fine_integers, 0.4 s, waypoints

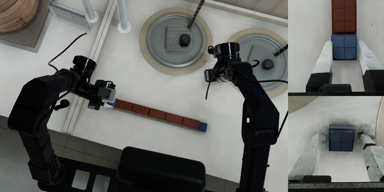R 473 -181 17, 25 9 -96, 32 -95 0, 49. L 284 185 39, -3 -64 -76, -100 6 -1, 31. Camera 121 28 967, 22 4 -97, 20 -98 0
47287,-18095,1743,-30281,-5031,-4129,4882,28417,18506,3922,17484,-18718,6497,3112

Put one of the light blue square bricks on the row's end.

47393,-18003,1828,-30277,-5038,-4156,4822,28296,18597,3615,17517,-18657,6406,1896
